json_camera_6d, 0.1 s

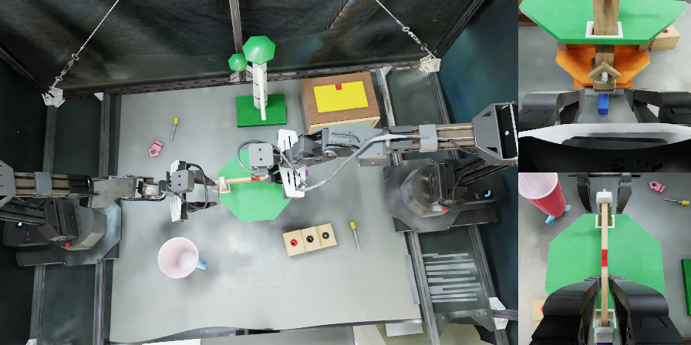R 20 12 852, -53 29 80, -9 -95 29, 7. L -123 55 951, 84 10 53, 7 95 -30, 45. Camera 1019, -1 -28 -96
{"right": {"position": [0.020, 0.012, 0.852], "rotation": [-0.845, -0.081, -0.529, -0.091, -0.953, 0.290], "gripper": 0.007}, "left": {"position": [-0.123, 0.055, 0.951], "rotation": [0.533, -0.295, -0.793, 0.075, 0.950, -0.303], "gripper": 0.045}}

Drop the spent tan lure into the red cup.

{"right": {"position": [0.020, 0.012, 0.852], "rotation": [-0.845, -0.081, -0.529, -0.091, -0.953, 0.290], "gripper": 0.000}, "left": {"position": [-0.115, 0.055, 0.950], "rotation": [0.525, -0.302, -0.796, 0.078, 0.948, -0.308], "gripper": 0.044}}
